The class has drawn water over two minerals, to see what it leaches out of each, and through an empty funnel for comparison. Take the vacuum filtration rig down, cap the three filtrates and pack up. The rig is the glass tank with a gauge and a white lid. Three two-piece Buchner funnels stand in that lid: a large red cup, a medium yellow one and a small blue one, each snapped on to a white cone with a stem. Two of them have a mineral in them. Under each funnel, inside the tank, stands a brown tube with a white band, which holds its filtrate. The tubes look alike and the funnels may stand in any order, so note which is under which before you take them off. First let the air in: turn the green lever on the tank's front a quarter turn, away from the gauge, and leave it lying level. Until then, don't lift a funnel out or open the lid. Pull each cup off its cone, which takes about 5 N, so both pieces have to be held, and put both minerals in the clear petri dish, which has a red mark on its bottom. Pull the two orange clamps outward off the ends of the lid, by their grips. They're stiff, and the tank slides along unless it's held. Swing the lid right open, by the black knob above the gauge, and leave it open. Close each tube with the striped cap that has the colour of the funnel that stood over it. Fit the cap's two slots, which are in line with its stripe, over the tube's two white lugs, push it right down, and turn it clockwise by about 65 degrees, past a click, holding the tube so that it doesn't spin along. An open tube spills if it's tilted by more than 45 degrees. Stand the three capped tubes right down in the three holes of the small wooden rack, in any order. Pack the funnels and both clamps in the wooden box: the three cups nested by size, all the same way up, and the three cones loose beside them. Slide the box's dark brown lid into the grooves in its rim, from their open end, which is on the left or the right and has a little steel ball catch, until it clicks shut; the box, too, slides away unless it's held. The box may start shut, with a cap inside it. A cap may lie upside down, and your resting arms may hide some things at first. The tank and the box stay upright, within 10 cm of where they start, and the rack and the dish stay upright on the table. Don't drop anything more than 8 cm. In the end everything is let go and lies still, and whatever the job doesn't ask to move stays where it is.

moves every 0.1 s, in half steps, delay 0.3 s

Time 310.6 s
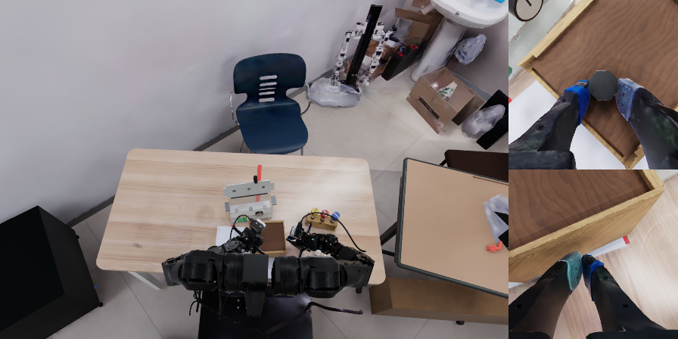C560 R536823351430564531539499592000e586748303 L508813350543577547574499433022e439759304

R542468498498518496500 L494500502
R548464505498528492540 L490492501
R549460511497536490540 L490484495
R545456512497540490540 L481468489
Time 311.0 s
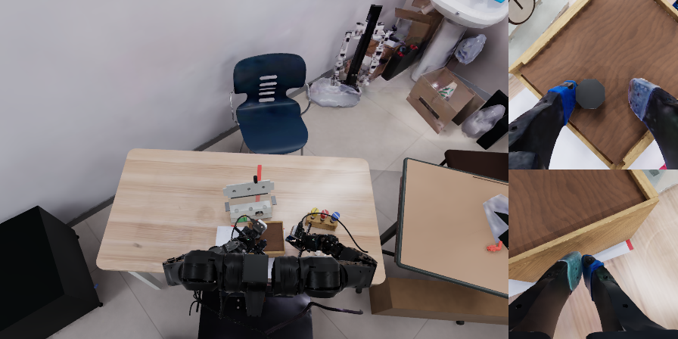C560 R536819350428562531540501592000e588746301 L510813350545576546573498432043e439759304

R545456510495542490528 L473456485
R543456510496542492515 L454454495502494500516
R543456510496540492506 L438458505502490498516
R538462508496536492500 L429470516502486498509
